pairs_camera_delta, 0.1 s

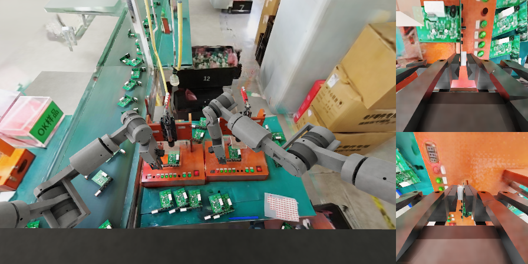R 125 136 919, 25 57 78, -1 -81 59, 11. L -182 158 898, 12 58 80, 3 81 -59, 11. Base. Camera 885, -1 -59 -81

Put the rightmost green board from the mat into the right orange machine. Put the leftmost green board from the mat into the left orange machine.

R: position x=+0 y=+0 z=+0 grip=-11 | L: position x=+0 y=-1 z=+0 grip=-11 | base forward=+0 left=+0 turn_left=+0.0
